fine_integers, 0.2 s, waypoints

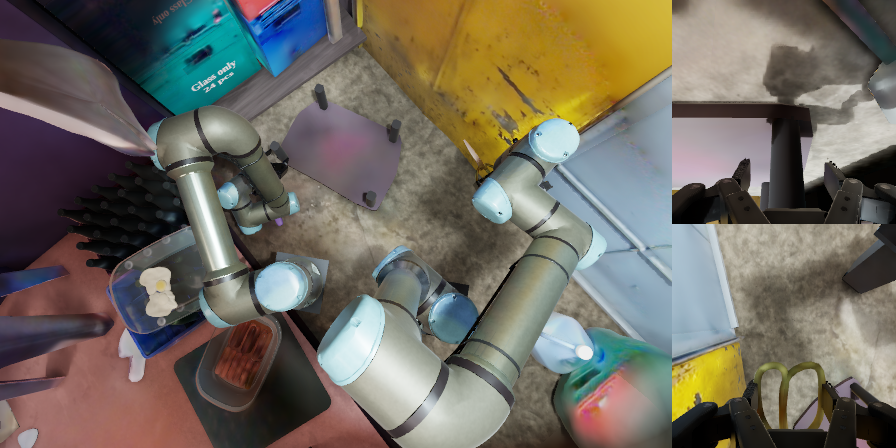R 352 -269 462, 1 0 -100, -61 79 0, 60. L 436 407 86, 70 -25 -67, 34 94 0, 72. Camera 86 10 1391, 10 10 -99, 17 -98 -9
35185,-26940,46151,-10184,29670,-41,6023,43587,40739,8627,3960,22710,-1740,7194

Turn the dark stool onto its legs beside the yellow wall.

35189,-26956,46160,-10293,29628,-20,5059,43729,40626,7677,3805,21989,-1903,6578
